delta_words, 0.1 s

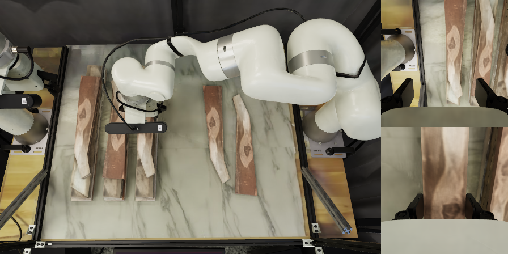R -159 870 359, 0 100 0, -100 0 -1, 59. L -411 654 340, 0 100 0, 100 0 1, 88. Camera 954, -1 94 34, 100 1 0

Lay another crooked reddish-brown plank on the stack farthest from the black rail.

R left 1 down 5 tipaway 0 close 11 L right 0 tipaway 0 open 1
